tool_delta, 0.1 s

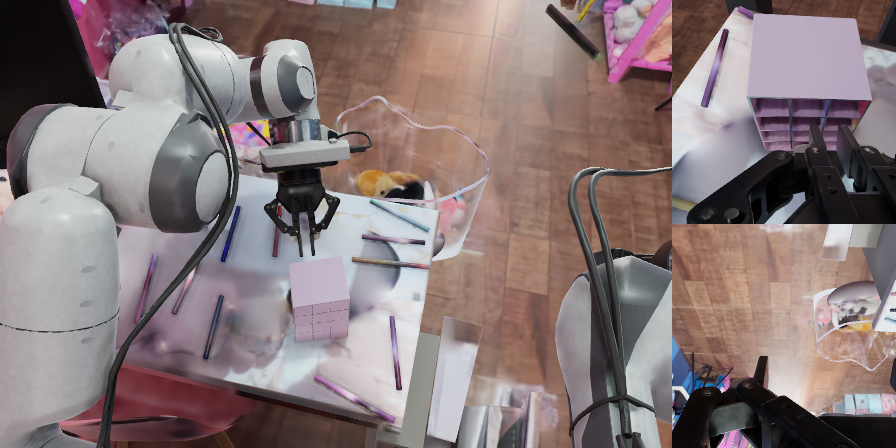R 345 569 366, 14 87 47, -97 2 24, 88. L -50 855 618, 10 69 -72, -99 2 -12, 16. Camera 969, 0 79 62, 100 0 0

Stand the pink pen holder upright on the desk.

L509502521501497500499
